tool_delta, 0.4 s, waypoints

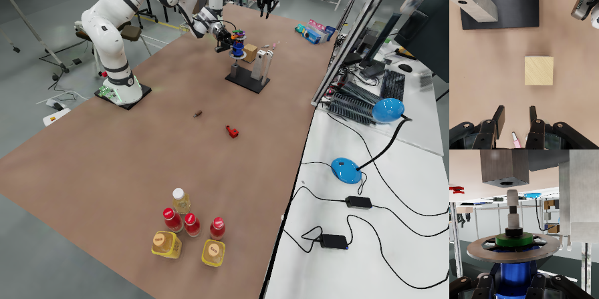R 113 569 1129, 53 1 -85, 85 -3 53, 39. L 281 473 1357, 2 100 1, -83 1 56, 35. Camera 767, 5 83 56, 100 -6 0

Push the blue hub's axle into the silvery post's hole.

R495498500499501497461 L500500500500500500499
